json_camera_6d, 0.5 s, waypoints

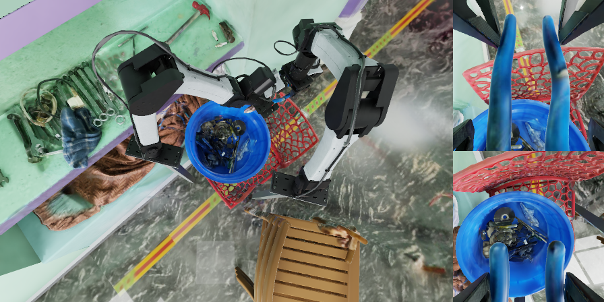R 239 -241 754, -3 27 96, 48 85 -23, 57. L 164 -200 749, 62 -15 77, 48 85 -21, 92. Camera 1136, 2 -26 -97
{"right": {"position": [0.239, -0.241, 0.754], "rotation": [0.878, -0.454, 0.153, 0.479, 0.848, -0.228], "gripper": 0.057}, "left": {"position": [0.164, -0.200, 0.749], "rotation": [0.628, -0.497, -0.600, 0.476, 0.854, -0.209], "gripper": 0.092}}

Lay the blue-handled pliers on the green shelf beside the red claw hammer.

{"right": {"position": [0.240, -0.241, 0.751], "rotation": [0.879, -0.453, 0.148, 0.476, 0.852, -0.218], "gripper": 0.016}, "left": {"position": [0.165, -0.201, 0.748], "rotation": [0.626, -0.498, -0.600, 0.477, 0.853, -0.211], "gripper": 0.030}}
